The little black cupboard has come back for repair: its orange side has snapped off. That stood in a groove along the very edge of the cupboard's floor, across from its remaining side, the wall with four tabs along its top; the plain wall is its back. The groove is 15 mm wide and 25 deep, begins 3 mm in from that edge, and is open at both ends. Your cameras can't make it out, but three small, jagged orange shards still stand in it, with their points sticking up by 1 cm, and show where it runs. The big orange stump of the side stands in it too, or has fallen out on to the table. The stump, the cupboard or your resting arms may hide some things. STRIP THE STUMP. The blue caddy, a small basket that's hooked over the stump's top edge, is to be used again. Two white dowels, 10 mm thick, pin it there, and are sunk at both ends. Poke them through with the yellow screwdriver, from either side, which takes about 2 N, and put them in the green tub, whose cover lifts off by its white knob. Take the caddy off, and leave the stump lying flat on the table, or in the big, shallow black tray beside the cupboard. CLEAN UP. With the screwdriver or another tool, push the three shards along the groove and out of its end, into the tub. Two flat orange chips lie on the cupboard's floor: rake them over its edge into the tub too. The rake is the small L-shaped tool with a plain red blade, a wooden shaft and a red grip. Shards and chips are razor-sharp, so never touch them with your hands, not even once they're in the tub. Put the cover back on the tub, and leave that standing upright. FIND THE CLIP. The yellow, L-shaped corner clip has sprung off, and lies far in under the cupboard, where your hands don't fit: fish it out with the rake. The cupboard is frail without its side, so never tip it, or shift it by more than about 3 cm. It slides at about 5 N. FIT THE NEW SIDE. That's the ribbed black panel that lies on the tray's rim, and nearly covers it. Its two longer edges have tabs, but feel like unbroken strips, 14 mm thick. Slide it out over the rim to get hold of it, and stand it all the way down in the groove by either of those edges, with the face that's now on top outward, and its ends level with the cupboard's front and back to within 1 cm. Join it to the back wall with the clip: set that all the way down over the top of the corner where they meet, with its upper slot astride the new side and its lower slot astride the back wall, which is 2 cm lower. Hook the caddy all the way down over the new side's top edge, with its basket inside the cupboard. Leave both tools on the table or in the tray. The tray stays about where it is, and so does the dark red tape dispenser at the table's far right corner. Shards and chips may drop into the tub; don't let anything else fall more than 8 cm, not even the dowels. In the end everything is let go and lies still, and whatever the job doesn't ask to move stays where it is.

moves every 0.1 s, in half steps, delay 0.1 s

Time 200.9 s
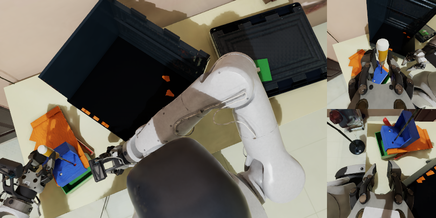C580 R447752246429565471462500593031e540657295 L413721258529534589595479477025e417663135

L476498484
L451506463
L440514458
L447514462
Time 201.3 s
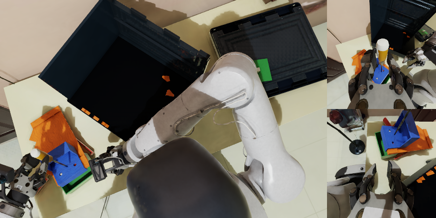C580 R447752246429565471462500593031e540657295 L408720254530533589595480476025e418662134

L464510474
L474506483
L488500492
L494498498
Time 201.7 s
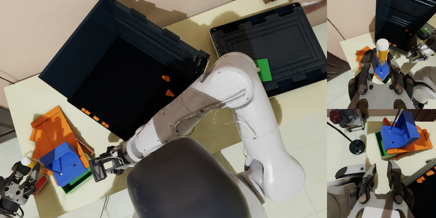C580 R447752246429565471462500593031e540657295 L402722249530534589595480476025e419662134

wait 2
L500500500
L498504499
L501510498
L501512498
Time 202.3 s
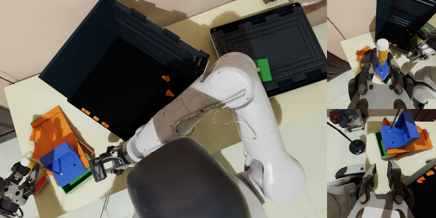C580 R447752246429565471462500593031e540657295 L401723249529534589595480476025e418662134

L501510498
L503510499
L501512496
L501510496
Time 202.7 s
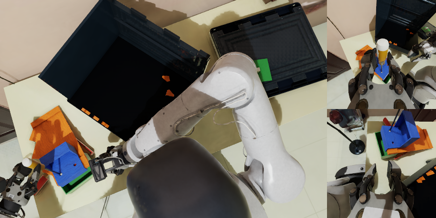C580 R447752246429565471462500593031e540657295 L401725248529534589595480476025e418663134

L503510499
L503514499
L503512497
L501512496
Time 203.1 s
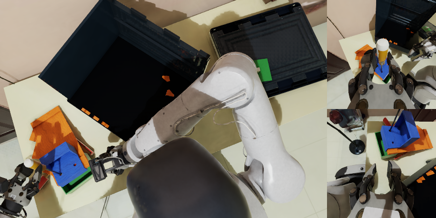C580 R447752246429565471462500593031e540657295 L402727248529534590595480476025e417664134

L501514496
L501514498
L501512498
L501514496
